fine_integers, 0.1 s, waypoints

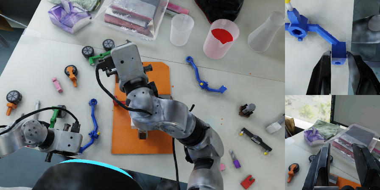R 361 48 271, 89 44 -11, 45 -89 9, 27. L 140 167 32, -5 -45 -89, -100 2 4, 18. Camera 83 -44 682, 37 6 -93, 16 -99 0
36078,4808,27115,-20850,-5894,-19138,2651,13971,16724,3188,19348,-19527,4151,1789

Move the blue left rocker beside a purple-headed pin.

35928,5302,27296,-20742,-6053,-19251,2672,13943,16678,3184,19415,-19486,4185,446
